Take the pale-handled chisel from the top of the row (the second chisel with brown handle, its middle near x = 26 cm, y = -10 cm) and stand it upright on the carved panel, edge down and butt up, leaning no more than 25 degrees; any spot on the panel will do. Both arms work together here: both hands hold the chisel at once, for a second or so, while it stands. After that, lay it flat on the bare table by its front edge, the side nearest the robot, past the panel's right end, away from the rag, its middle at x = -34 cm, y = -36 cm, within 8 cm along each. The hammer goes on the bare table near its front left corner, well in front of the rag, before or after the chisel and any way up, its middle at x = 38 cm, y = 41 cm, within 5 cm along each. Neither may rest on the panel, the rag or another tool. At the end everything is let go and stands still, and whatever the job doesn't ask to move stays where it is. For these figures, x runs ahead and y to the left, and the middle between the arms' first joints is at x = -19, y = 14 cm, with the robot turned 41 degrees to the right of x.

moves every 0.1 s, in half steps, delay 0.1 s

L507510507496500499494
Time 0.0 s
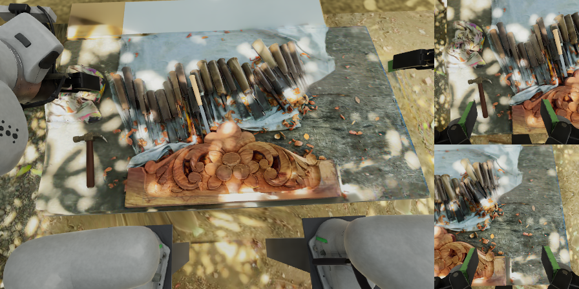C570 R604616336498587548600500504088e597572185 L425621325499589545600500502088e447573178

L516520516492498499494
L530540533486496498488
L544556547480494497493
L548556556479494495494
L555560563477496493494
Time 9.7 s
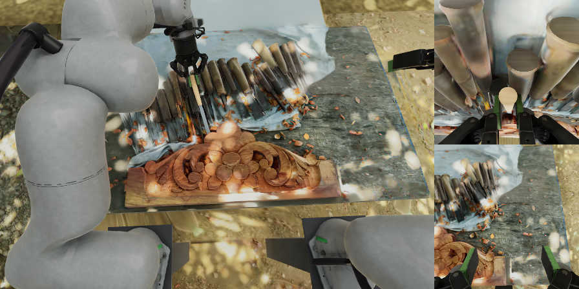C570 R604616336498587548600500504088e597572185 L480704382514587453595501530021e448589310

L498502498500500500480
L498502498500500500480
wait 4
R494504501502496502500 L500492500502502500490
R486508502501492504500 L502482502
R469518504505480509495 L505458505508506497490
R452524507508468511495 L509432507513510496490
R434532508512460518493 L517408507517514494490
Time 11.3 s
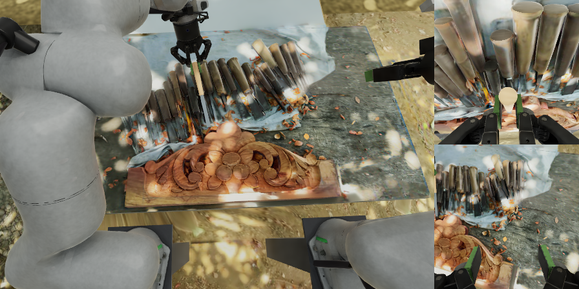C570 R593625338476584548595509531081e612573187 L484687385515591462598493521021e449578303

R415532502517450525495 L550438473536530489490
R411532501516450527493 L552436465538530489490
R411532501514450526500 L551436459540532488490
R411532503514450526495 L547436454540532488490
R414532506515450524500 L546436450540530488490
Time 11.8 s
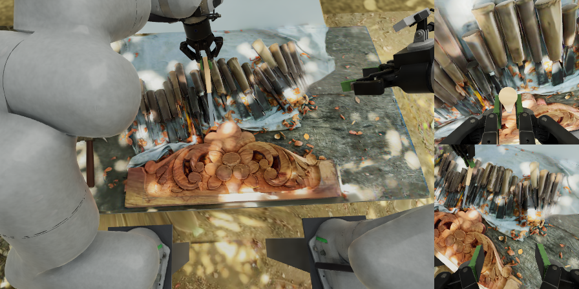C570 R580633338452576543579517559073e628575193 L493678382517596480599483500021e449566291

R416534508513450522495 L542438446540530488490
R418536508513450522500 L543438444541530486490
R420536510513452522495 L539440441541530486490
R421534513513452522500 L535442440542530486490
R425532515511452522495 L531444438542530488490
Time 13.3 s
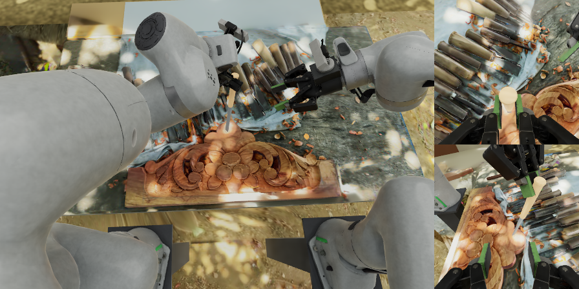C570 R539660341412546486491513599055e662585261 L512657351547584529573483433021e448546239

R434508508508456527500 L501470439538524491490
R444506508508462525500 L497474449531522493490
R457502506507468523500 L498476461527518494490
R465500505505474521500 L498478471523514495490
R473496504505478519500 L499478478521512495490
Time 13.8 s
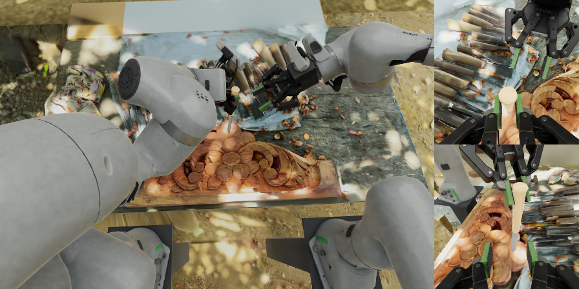C570 R528665342414539467467507594051e659593281 L512657341556574536561492422021e443546231

R477496505504482517500 L499480482519510497490
R479494503504484517500 L500480484517508496490
R484492502504488515500 L500480488512506498490
R482494501504488513500 L500482488512506498490
R482496501504486513500 L498484486512506498490
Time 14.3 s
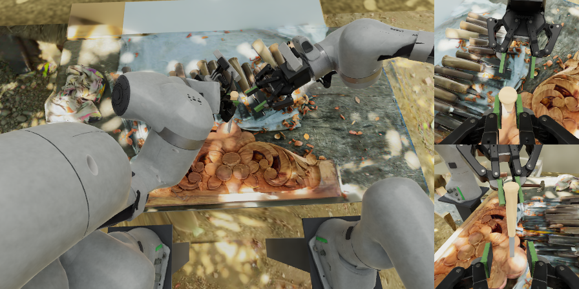C570 R525667342415535460459504591051e657598288 L512657338560571538557496418021e441547229

R482496501502486512500 L498484486512506498490
R484494502502488512500 L500484488510506498490
R488492502502492510500 L499484490508504499490
R492490503501494510500 L501484492506504499490
R496488501501496510500 L503484494506504499490
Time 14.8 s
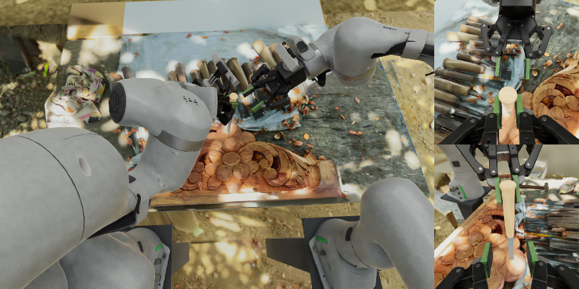C570 R523668342417534457455502589051e656600291 L511657337561569540556498417021e440547227

R496488499501496510500 L503484494506504499490
R496488499501496510500 L503484494
R494488499501496508500 L503486496
R494488501501498508500 L504488499
R494490501 L502492500
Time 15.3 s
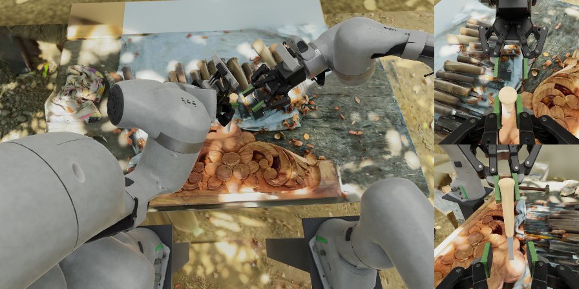C570 R523667342417533456453501588051e657603291 L511656336561568540555500416021e439547226

R496492499
R498496498
R502498498
hold
R504500499
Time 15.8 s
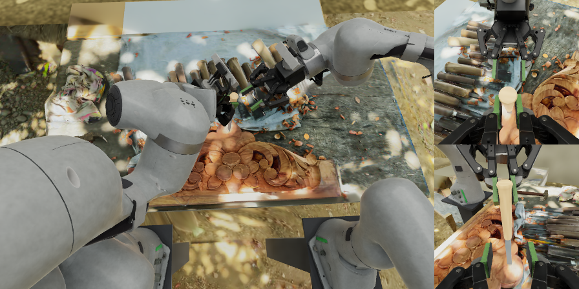C570 R522666342416530455453499588051e658606292 L511655336562567541555501416021e438547225

R504502499
R504504499
R506504499
R505504497
R505504497
R503504496
R503504496
R501504496
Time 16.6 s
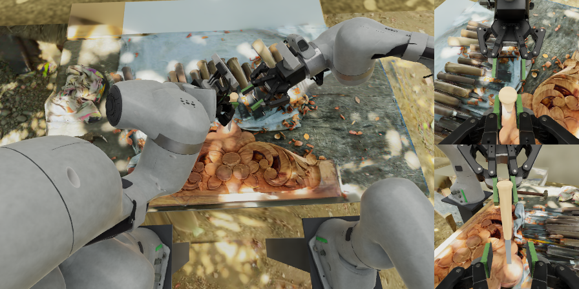C570 R522666343416530455453499588051e658606292 L511655336562567541555501416021e438547225

R501504496
R499502496
R499500496
hold
hold
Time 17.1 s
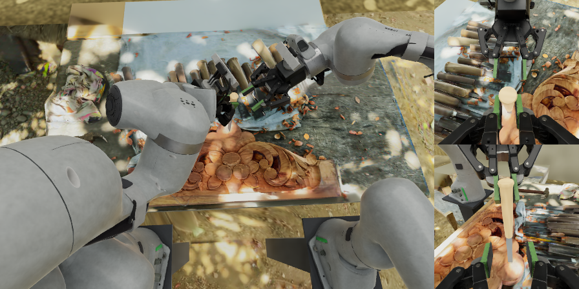C570 R523666342416532455453500588051e657605291 L511655336562567541555501416021e438547225

hold
hold
hold
hold
hold
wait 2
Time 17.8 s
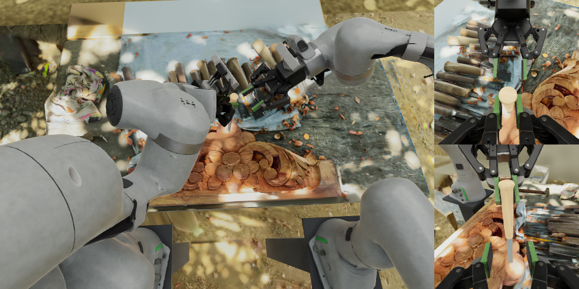C570 R523666342416532455453500588051e657605291 L511655336562568540555500416021e439547226

hold
L502504502
L502510502
L502512502
L502516502
L502518502
L501516504
L500518502
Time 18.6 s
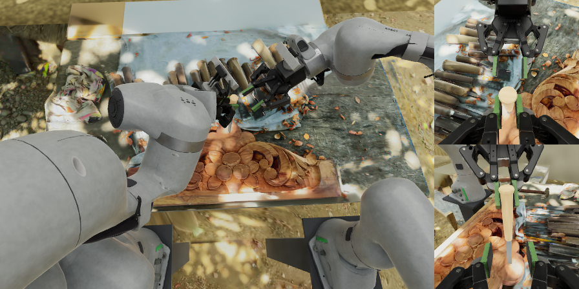C570 R523666342416532455453500588051e657605291 L512657336562567540555499417021e439547227

L498524502
L498526500
L496532499
R500500500 L500500500500500500490
L500500500
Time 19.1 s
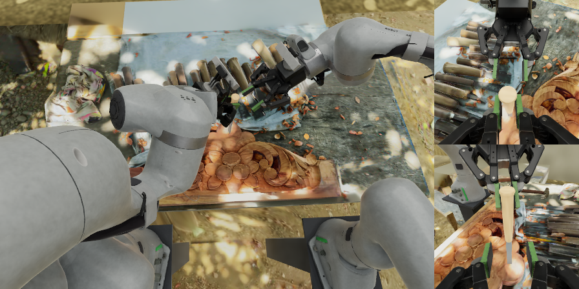C570 R523666342416532455453500588051e657605291 L512657336563566542555500417021e440547228

hold
hold
R492504497500500500493 L498502500
R483508491500500500493 L498504500
R464516481500500500487 L498504500
R453522475500498500494 L498504500
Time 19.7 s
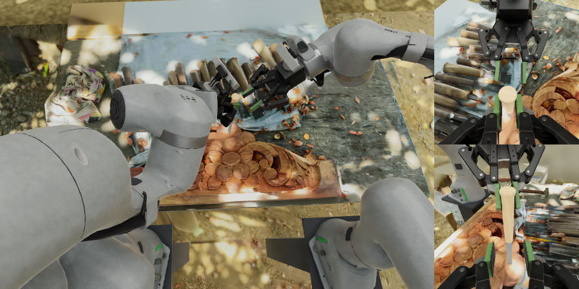C570 R522666341416532456453499588044e657605291 L512657336563566542555500417021e440547228

R453522477500498500494 L498504500
R455524479 L498504500
R460524484 L498504498
R466522487 L500504498
R469520489 L500504498
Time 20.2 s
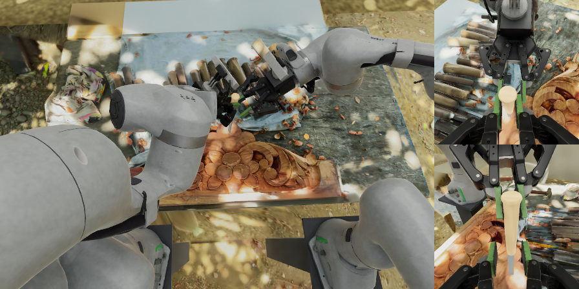C570 R515669337416532456453499588037e655605294 L512657337563566542555499417021e440547228

R473518492 L500504498
R477516495 L498504498
R479516495 L498504498
R479516495 L498504498
R477516495 L498504498
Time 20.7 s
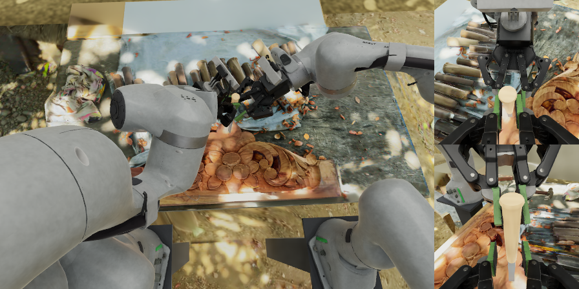C570 R512671335416533456453499588037e654606296 L513657337563566542555500417021e440547228

R479516495 L498504498
R482514497 L498504498
R488512500 L498504498
R490510502500498502463 L498504498
R492510503500498502463 L498504498
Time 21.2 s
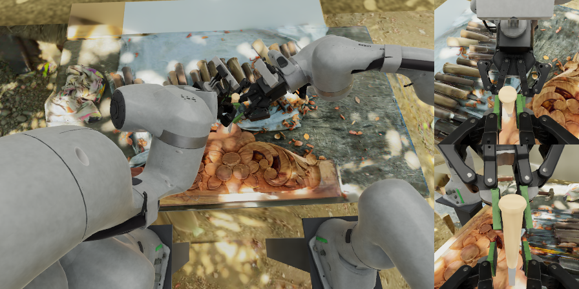C570 R510671334416532456453500588037e654606297 L513657337563566542555500417021e440547228

R492510503500500502464 L498504498
R494508499500498500481 L498504500
R496508497498498500483 L498504500
R496508497500498500483 L498504498
R496508497500498500483 L498504498
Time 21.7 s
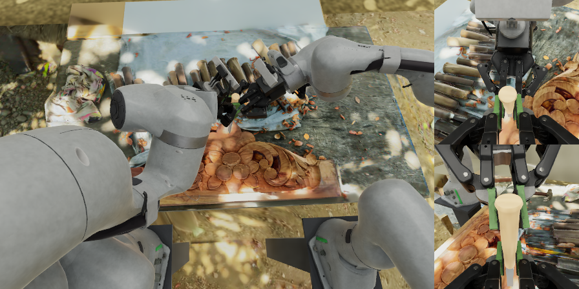C570 R509672334416531456454499589018e654608297 L512657337563566542555500417021e440547228

R496508497 L498504498
R496508497 L498504498
R496508497 L498504498
R496508497 L498504498
R496508497 L498504498
R496508497 L498504498
R496508497 L498504498
R496508497 L498504498
R496508497 L498504498
R496508497 L498504498
R496508497 L498504498
R496508497 L498504498
R496508497 L498504498
R496508497 L498504498
R496508497 L498504498
R496508497 L498504498
R496508497 L498504498
R496508497 L498504498
R496508497 L498504498
R496508497 L498504498
R496508497 L498504498
R496508497 L498504498
R496508497 L498504498
R496508497 L498504498
R496508497 L498504498
R496508497 L498504498
R496508497 L498504498
R496508497 L498504498500500500522
R496508497 L498504498500500500522
R496508497 L498504498500500500522
R498508498 L500500500500500500514
R498510500 L503490505
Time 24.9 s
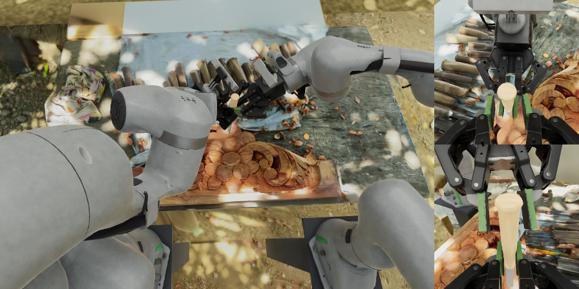C570 R509672334416531456454499589018e654608297 L512659336562567541556499417041e441547229

R502510500 L503486505
R502510502 L505484505
R504510503 L503486505
R504510503 L503486505
R504510503 L502490502
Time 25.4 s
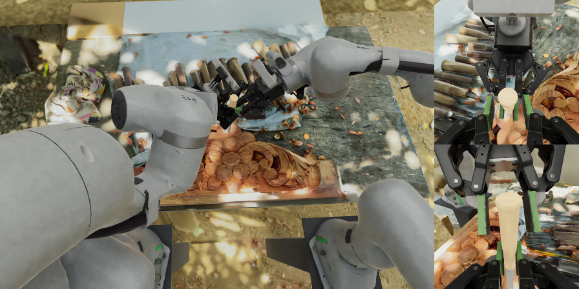C570 R508672334416531456453499588018e654609298 L512658336562567541556499417042e441547229

R504510503 L500494500
R504510503 L498496498
R504506503 L493492495502500500506
R504504503499500496490 L487486490502500500506
R506488503499502490490 L474476484502500500508
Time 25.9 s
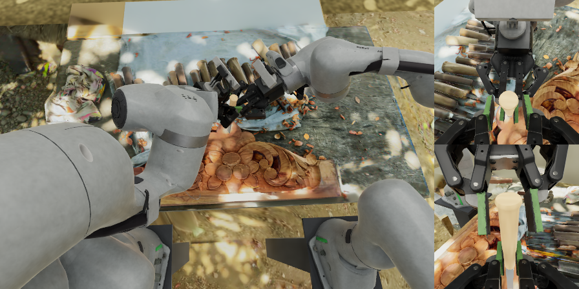C570 R508672334416531456453499588018e654609298 L513658337563566541555499417045e440547228

R506472501498506484490 L459470476500498500500
R517456496500510476490 L434472468496492501500
R530444490501514466490 L417478461492488501500
R558460478502518456490 L405496462488482502500
R582482468503520450490 L398512465486480502500
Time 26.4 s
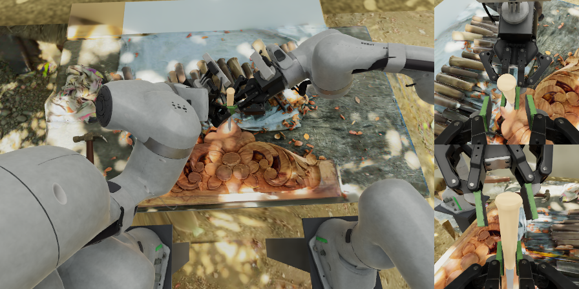C570 R508665335416534459458505591018e654605295 L505654335559569542558499419050e436548221

R580506465503516454490 L420518470488484500500
R586524462503516454490 L423526474486482502500
R586532462501518454490 L422534478484480502500
R576532467500516458490 L428532481484482502500
R582534466499518455490 L424536481482480501500
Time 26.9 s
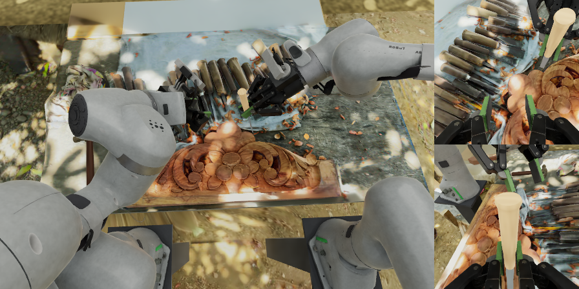C570 R520662331421552468470513594018e656587280 L489658332551574543568495427050e434551211

R586540466499518453490 L420536482481478503500
R581540470498518457490 L426532483482480501500
R588544468497518455490 L424534483482480501500
R592550465497518453490 L420536480482478501500e537506479
R586548466494516457490 L428532481484480502500e537506483
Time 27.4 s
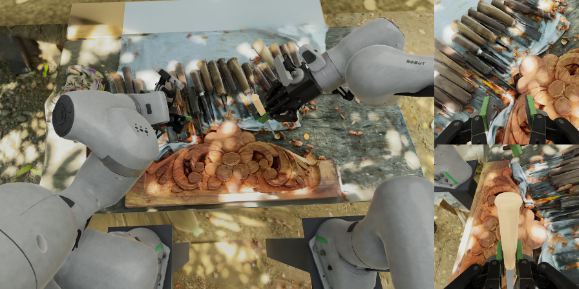C570 R532664329430567476484518597018e653575265 L475665331543580541577491437050e438552209

R592552463495516455490 L424536481483478504500
R599554462493516452490 L422538482481478505500
R590552463490514456490 L430536484481480505500e541498508
R597554462488516456490 L426540483481480505500
R601558462489516454490 L424544483479478505500
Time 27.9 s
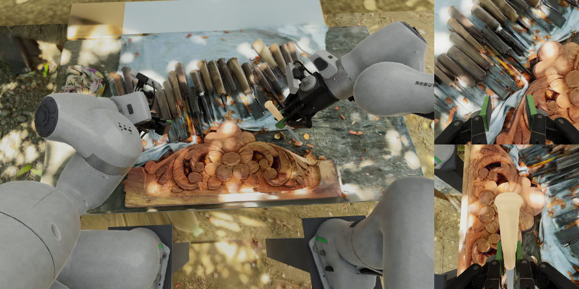C570 R546669326443581484499519598018e648567251 L460670330535585540586488450050e446552209

R594556463488516458490 L432546484479480505500
R599556460488516458490 L429550486477478505500
R603558459486516458490 L427554487475478504500
R599558460486516458490 L431552490477480503500
R603558459486516458490 L428552493477478503500
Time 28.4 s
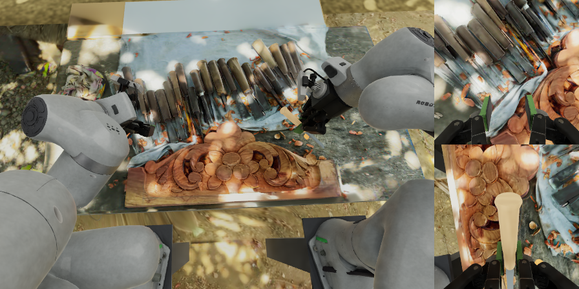C570 R561674324460591489515518597018e642562240 L446676327526590536592488463050e449550214

R605560459486516458490 L426550497477478503500
R605560457486516459490 L425548499477478505500
R606564455484516461490 L423550501479478505500
R606566453484516461490 L423550501479478505500
R606568453483516463490 L425552501479478505500e486486605
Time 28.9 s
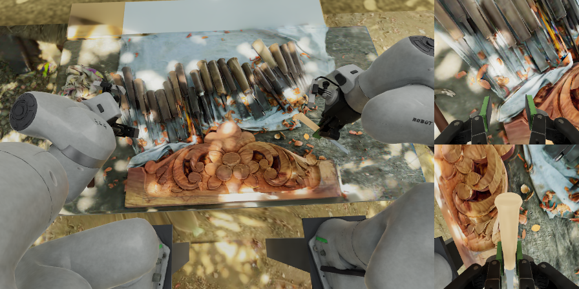C570 R577680323477597492528514595018e634558234 L433683325519594529596487476050e450548224

R606570453483516463490 L425552501479478505500
R604572455485514465490 L425554501479478505500
R603574457485514465490 L425554501479478505500
R577562461486510474490 L447544502484484502500
R577562459486512474490e444472552 L449544503484484502500
